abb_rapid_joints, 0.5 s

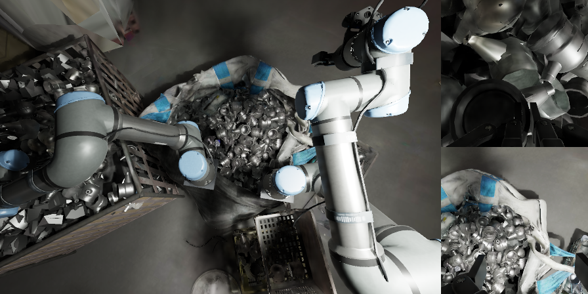R joints -72 -55 -112 -76 82 15, 380 -256 1129, 48 0 -88, 0 -100 0, 87. L joints 24 -121 -76 -77 69 75, -62 907 867, 36 7 -93, 60 -78 18, 10. Camera -109 -5 1696, 25 12 -96, 16 -98 -8
T_ROB_R: MoveAbsJ [-72.4,-54.8,-111.8,-76.1,81.9,15.0], vmax, fine, tool0;
T_ROB_R: g_MoveTo 87.1;
T_ROB_L: MoveAbsJ [23.6,-121.5,-76.1,-77.4,68.8,74.7], vmax, fine, tool0;
T_ROB_L: g_MoveTo 10.2;

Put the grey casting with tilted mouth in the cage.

T_ROB_L: MoveAbsJ [23.6,-121.6,-76.2,-77.2,68.8,74.7], vmax, fine, tool0;
T_ROB_L: g_MoveTo 0.0;
